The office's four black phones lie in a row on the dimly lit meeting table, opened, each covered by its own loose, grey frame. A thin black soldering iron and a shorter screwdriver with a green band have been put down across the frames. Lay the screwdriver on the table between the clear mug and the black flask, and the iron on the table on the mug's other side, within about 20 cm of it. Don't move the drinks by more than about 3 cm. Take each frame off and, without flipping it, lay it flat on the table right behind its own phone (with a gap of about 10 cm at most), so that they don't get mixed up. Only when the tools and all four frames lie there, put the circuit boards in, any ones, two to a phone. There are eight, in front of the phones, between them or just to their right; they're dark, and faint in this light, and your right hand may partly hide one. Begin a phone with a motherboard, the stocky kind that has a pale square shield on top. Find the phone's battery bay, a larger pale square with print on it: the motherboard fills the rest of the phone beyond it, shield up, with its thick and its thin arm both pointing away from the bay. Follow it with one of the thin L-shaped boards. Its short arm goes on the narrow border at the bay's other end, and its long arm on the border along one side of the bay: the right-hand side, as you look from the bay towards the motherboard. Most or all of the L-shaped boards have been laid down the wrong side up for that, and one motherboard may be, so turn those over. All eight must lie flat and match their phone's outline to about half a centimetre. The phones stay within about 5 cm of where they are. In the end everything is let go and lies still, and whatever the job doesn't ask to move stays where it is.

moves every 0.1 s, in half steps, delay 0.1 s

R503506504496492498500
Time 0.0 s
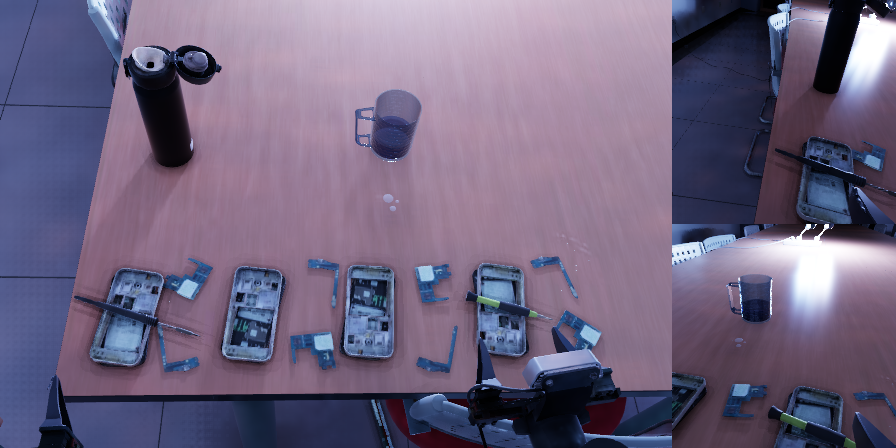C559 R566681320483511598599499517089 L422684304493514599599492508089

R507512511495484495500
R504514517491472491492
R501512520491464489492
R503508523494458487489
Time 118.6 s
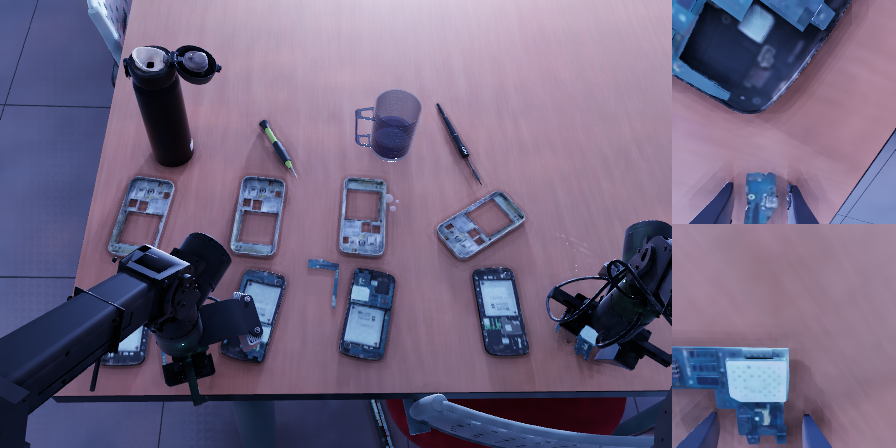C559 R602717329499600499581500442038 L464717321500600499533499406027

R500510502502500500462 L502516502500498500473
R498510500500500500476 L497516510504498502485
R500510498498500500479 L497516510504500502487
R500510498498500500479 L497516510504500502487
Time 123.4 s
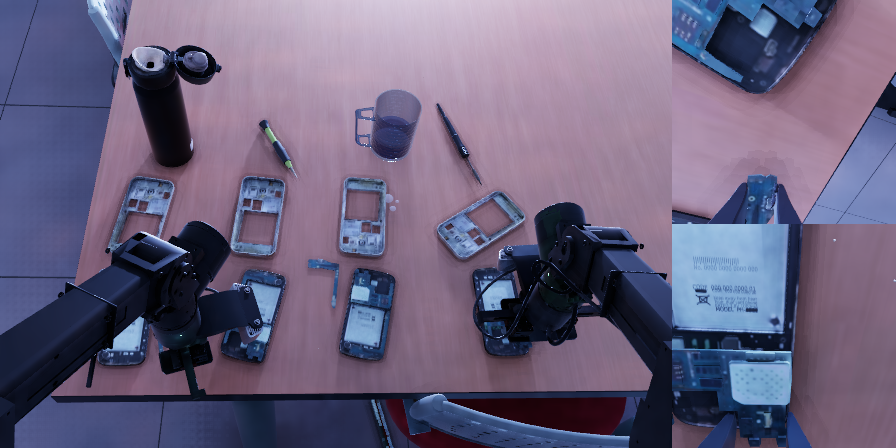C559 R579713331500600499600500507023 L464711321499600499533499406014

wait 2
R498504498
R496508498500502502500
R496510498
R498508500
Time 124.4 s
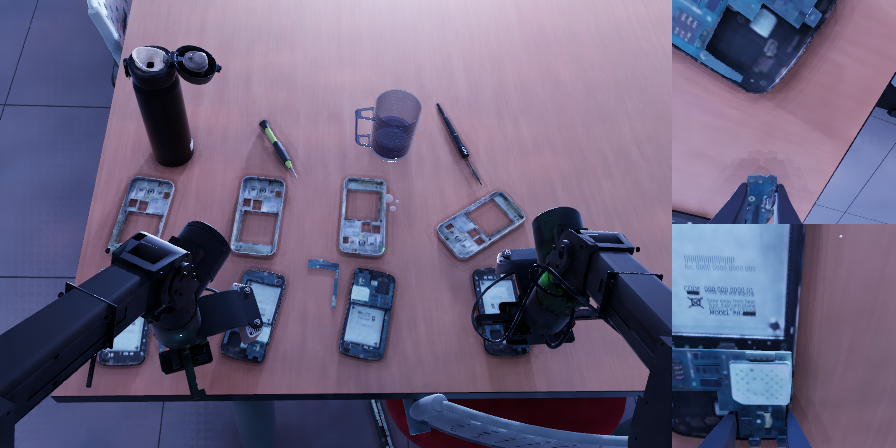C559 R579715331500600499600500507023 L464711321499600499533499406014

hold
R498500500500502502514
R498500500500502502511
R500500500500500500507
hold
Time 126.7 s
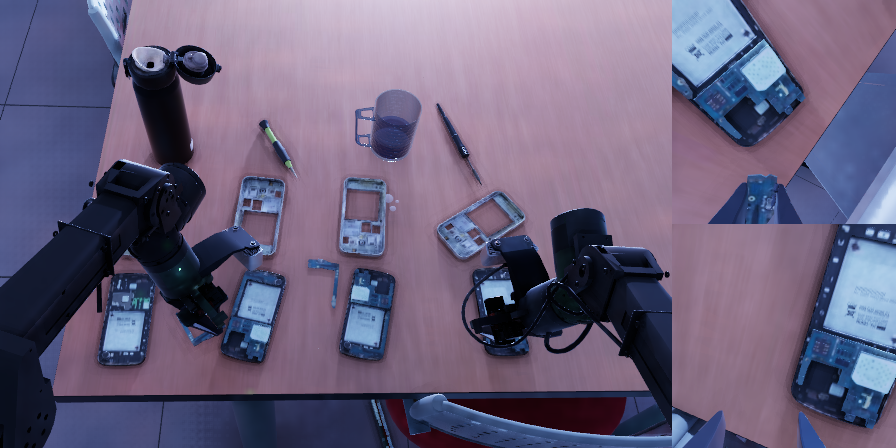C559 R564702330469594515592526530033 L474701328537589473556455430014

R441474505526474534500 L529472508474474470500
R441472505526474536500 L531470508474474470500
R441472505526474536500 L531468508472474470500
R441472503526474536500 L531468510472474470500
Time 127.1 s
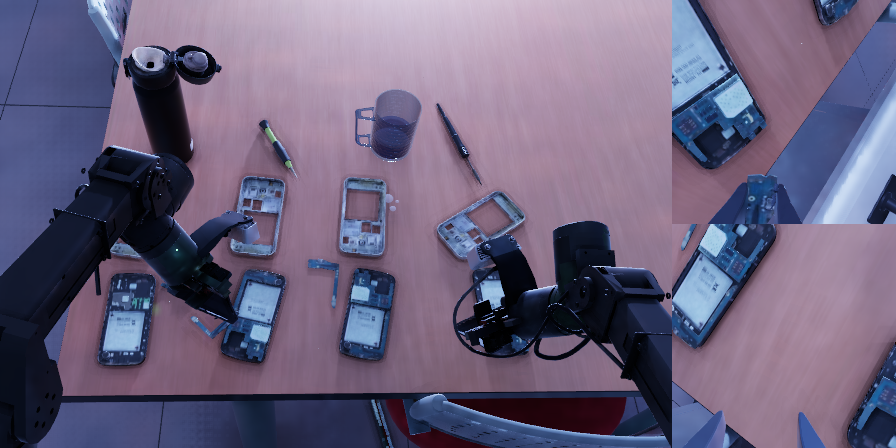C559 R555699330448583522580538546033 L479697330556577468557437447014

R441470503526474536500 L531468510472474470500
R441470503528474536500 L531468510472474470500
R439468504528474536495 L533466512474474470500
R439468502528474536495 L533466512474472470500
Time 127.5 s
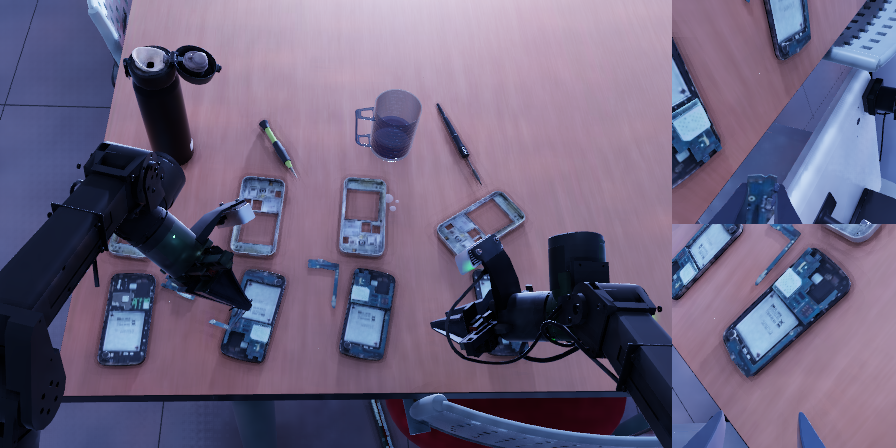C559 R545696331430567524564545562033 L484693332572561467552421468014

R439468502528474536500 L532468514474472470500
R441470501526474536500 L530466516474472470500
R441468503528474536500 L530460518478474469500
R441468501526474536500 L530458518478474469500
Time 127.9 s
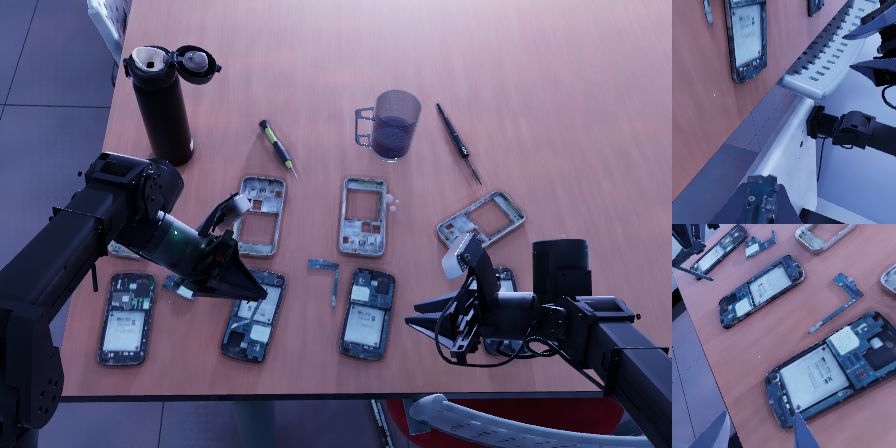C559 R535692331415548521545546577029 L489690334585544471543410491014

R443468501526474536500 L528460516479476471500
R444466499526474536500 L526462515481476471500
R444466499525474538500 L525464513483480474500
R444464499525474538500 L522462515487482476500
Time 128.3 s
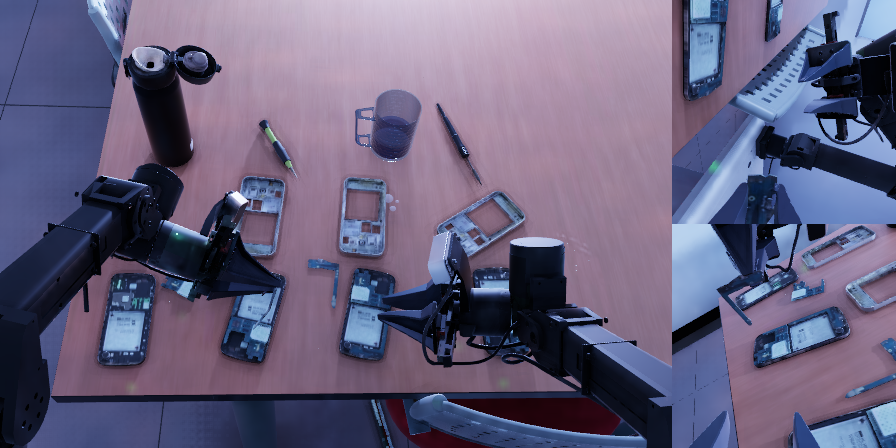C559 R525689331405527513524541588029 L494686336594528480530405510014

R444466499526474536500 L521464513487484478500
R446466497524476531500 L517466512490488481500
R462472495520484521500 L511470507494494483500
R470476494512490514500 L509474505496494485500
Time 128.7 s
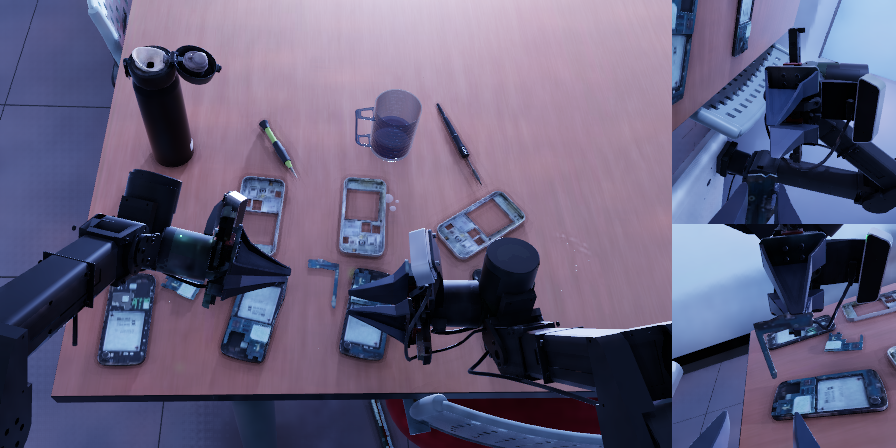C559 R515685332400507502504532595029 L497683338598517489519404521014

R472484496507494509500 L510476501496496487500
R472488498505494507500 L510474503500496488500
R476488501507496505500 L506474501499498490500
R486492502506498503500 L504478499501500492500
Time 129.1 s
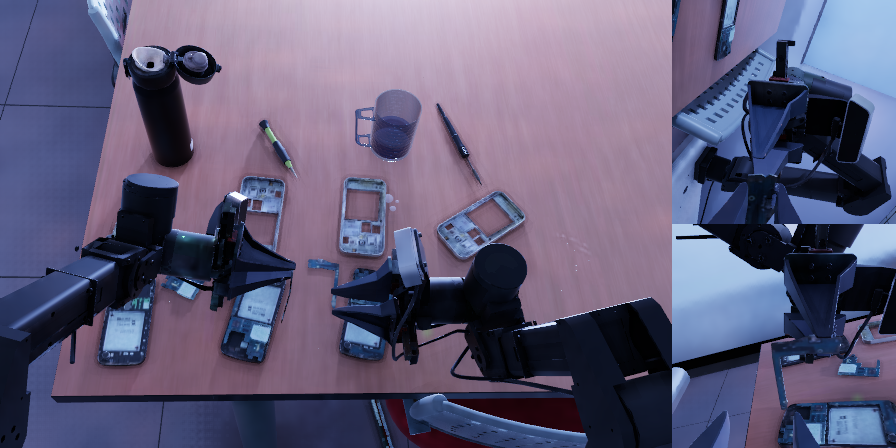C559 R510683331400502497498529596029 L498681340599512493513405527014

R494494501 L506478499499496492500
R500496502 L510478499497494490500
R500496502 L510478503499494490500
R500496502 L509476507500492488500
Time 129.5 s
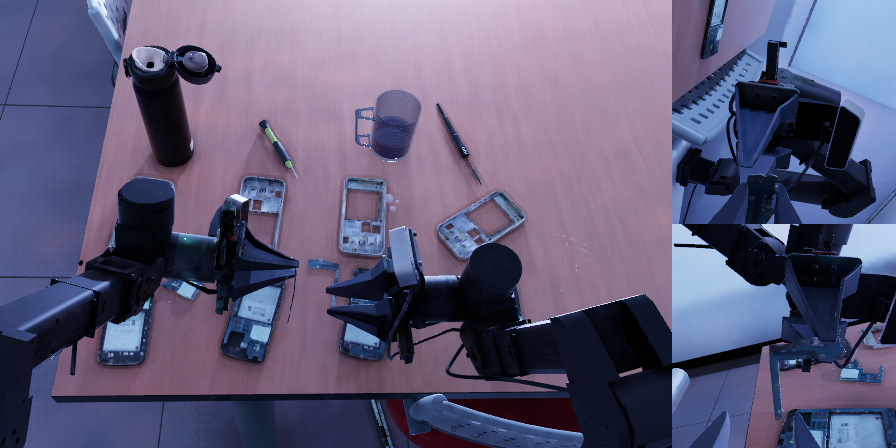C559 R509683331400501497497528596029 L500680340600507496508405531014

R500496502 L509480507496490487500
R500496502 L509484505497492490500
L506486503499496494500
L502492502
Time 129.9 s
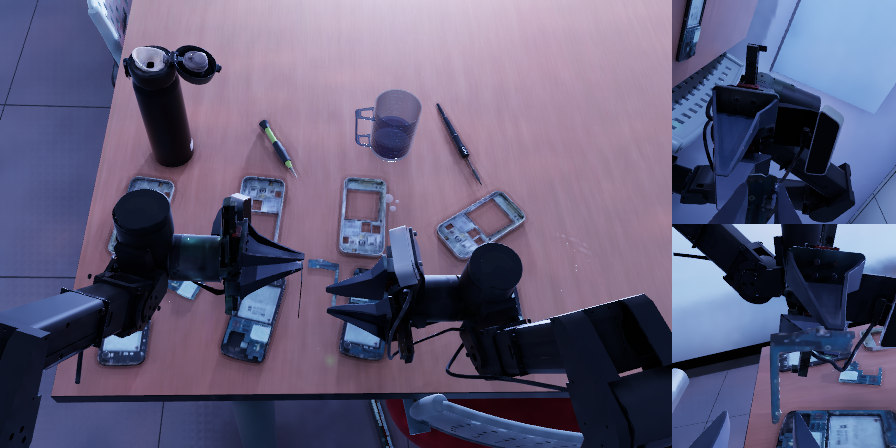C559 R509683331400501497497527596029 L501677341600501500501406535014

L500496500
hold
L500496500
L500496500
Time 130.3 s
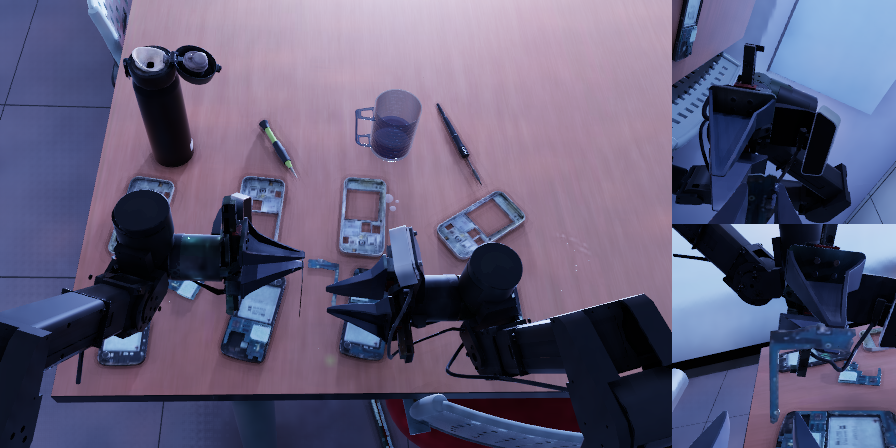C559 R509683331400501497497527596029 L501677341600501501500406535014

hold
hold
hold
R486502502499502504500
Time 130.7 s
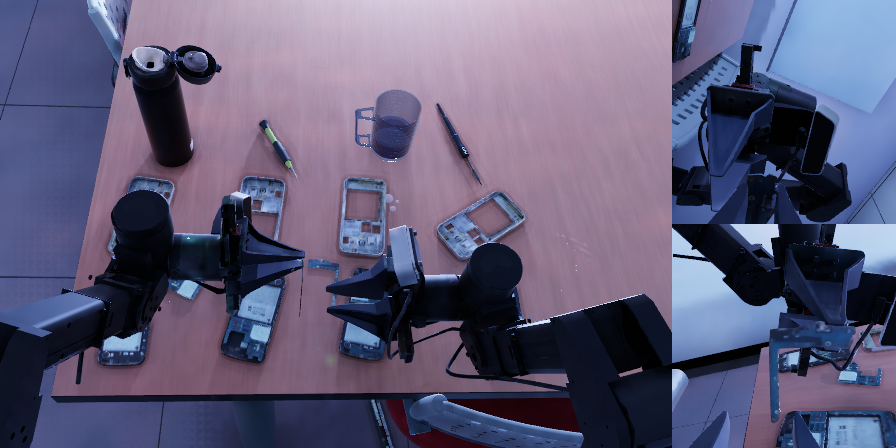C559 R509683331400501497497527596029 L501677341600500501500406534014

R473504503501502506500
R471504502
R477500503
R482502502
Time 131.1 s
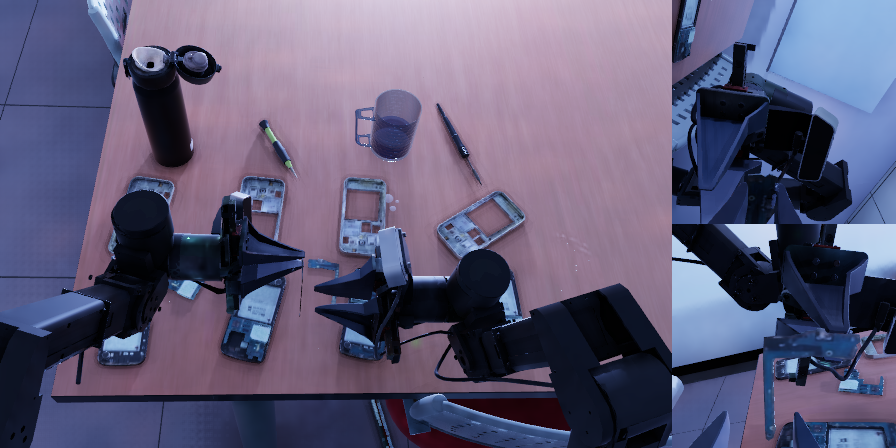C559 R505683331400498498497526597029 L501677341600500501500406534014

R482504500500500502500
R484504500
R484500500
R484498500
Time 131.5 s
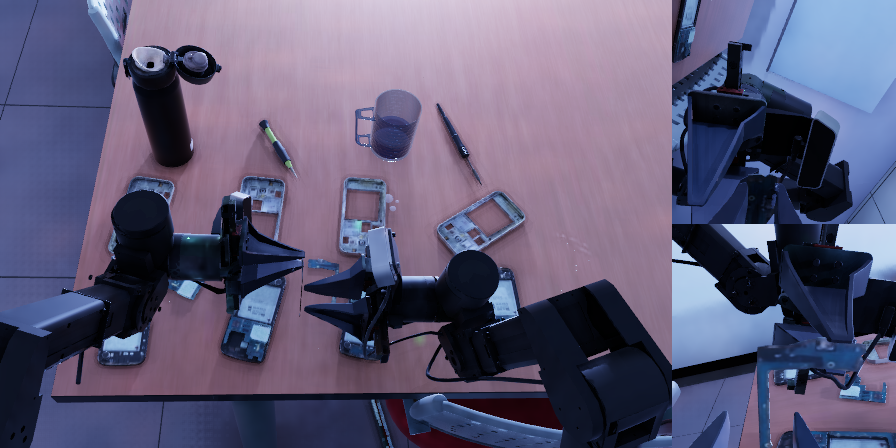C559 R502684332400497498497526597029 L501677341600500501500406534014

R488502500
R494504499
R498504500
hold
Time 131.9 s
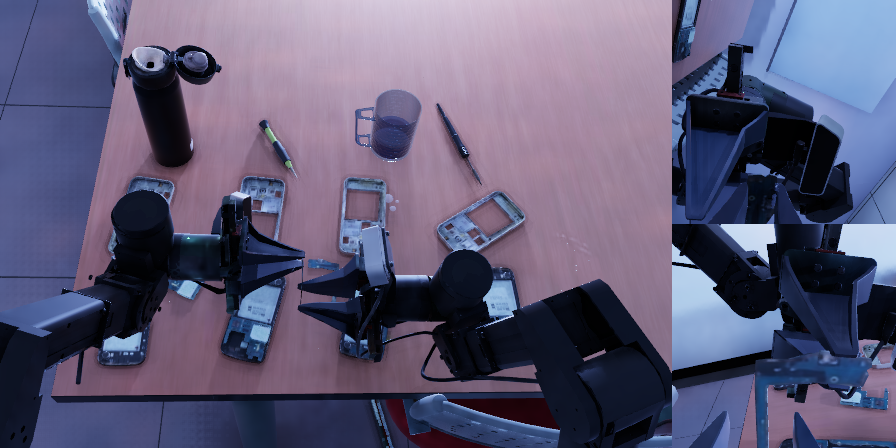C559 R500683332400497498497525597029 L501677341600500501500406534014

hold
hold
hold
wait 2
R500502500500500500472
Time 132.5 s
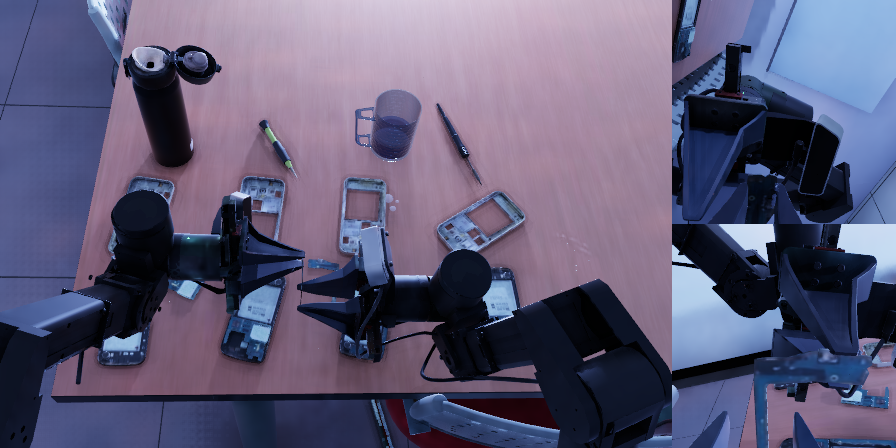C559 R500683332400497498497526596029 L501677341600500501500406534014

R500502500500500500472
R500500500500500500485
hold
hold
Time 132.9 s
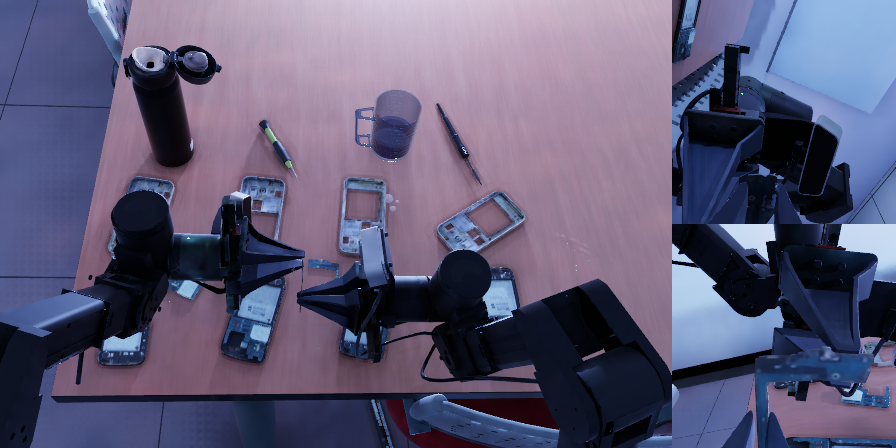C559 R500684332400497497497526597005 L501677341600500501500406534014

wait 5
R500500500500500500506 L500500498500500500515
L500500498500500500515
L500500500500500500510
hold
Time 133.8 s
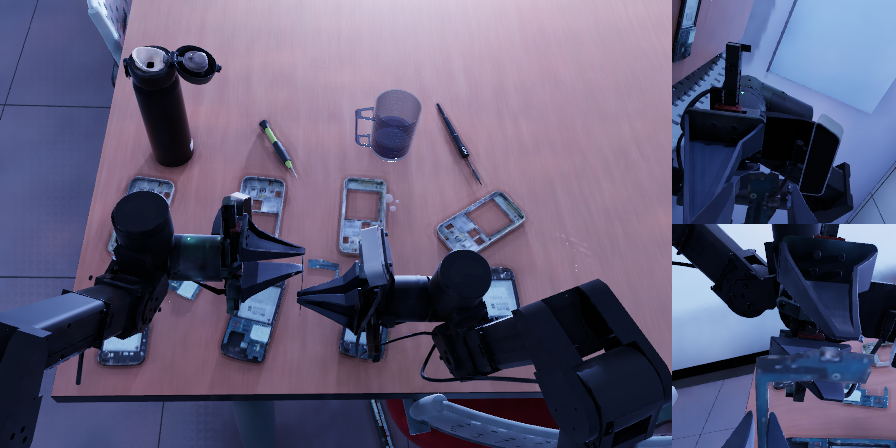C559 R500684332400497498497526597005 L501677341600500501500406534027

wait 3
R512500500 L478500501
R526502499498500498500 L458500501499498504500
R536506503495506491500 L449508504494494513500
R538506505492510487500 L453518504489490523500
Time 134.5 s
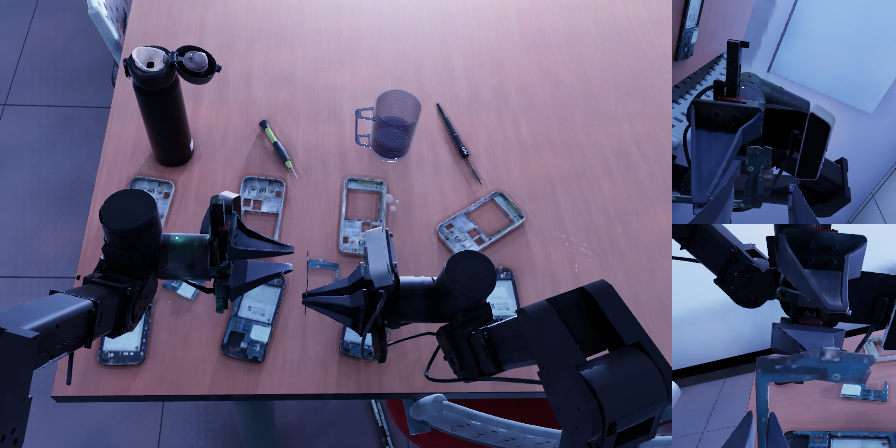C559 R503684332400499498498527596005 L497676341600502502501406534028

R541514507487514478500 L463530503484488532508
R545520512481518473500 L465536508483484536508
R549526514478522471500 L469540506481484540508
R549530512478522469500 L469540506481484540500
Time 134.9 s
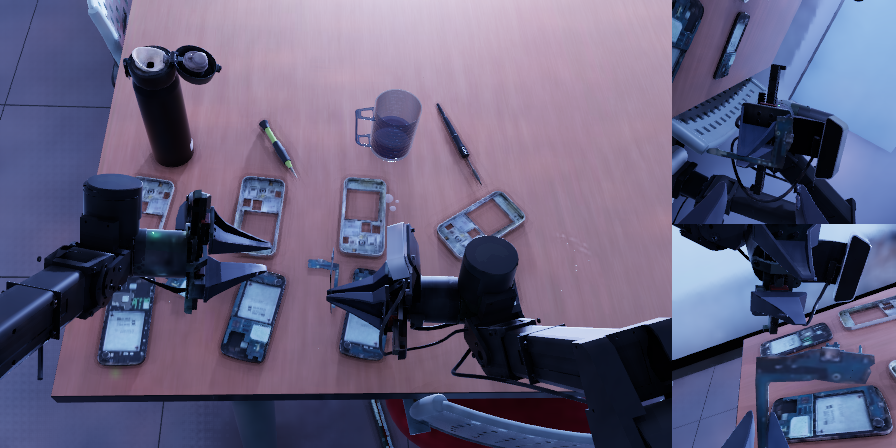C559 R510685333401512508511535593005 L490679343597521509515411542036

R549526512478520469500 L471536506481484540506
R549524512478520469500 L471536506481484540505
R549524510478520469500 L469534506479484540507
R547524510478520469500 L469534504479484540500
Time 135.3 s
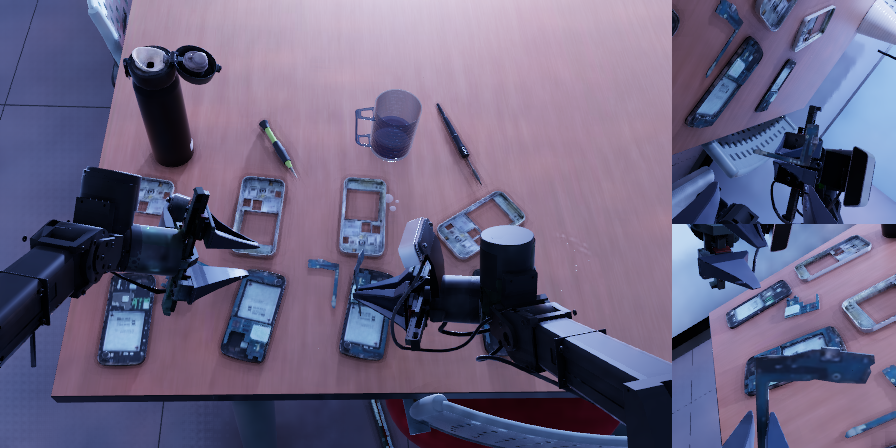C559 R519689336407532518532544584005 L485685345588544515531421553043

R547522510480520469500 L469536502479484538506
R549522510478520469500 L471540502479484540500
R549520510478522469500 L471540504477482539506
R549520510478522471500 L469540504477482539500
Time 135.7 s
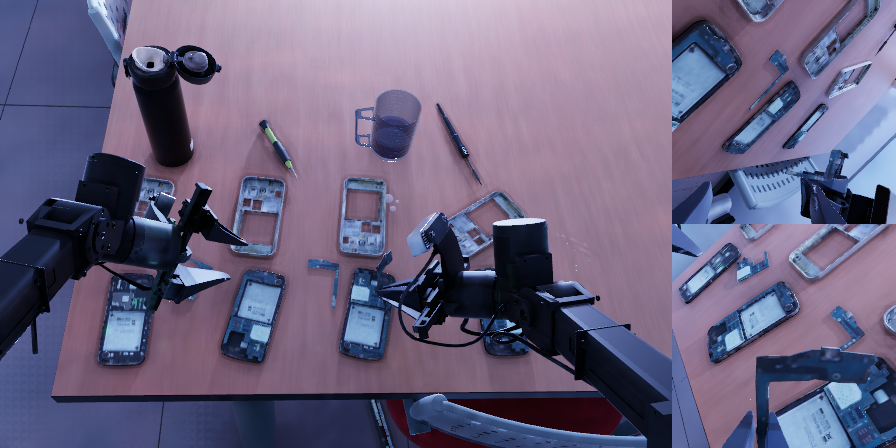C559 R528693339419553524551546572005 L480689347574565518542435563050

R549518510478520471500 L467540502477482539506
R549518510478520471500 L469540502477482539505
R549522508478522469500 L470540500477482539507
R549522508478522469500 L468542500477482539500
